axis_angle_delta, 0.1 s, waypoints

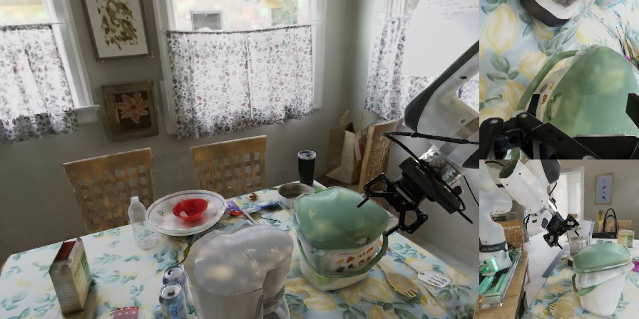R 368 -145 263, 56 36 -74, 81 -5 59, 88. Camera 169 551 710, 62 -69 -37, -76 -65 -7

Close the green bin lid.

done
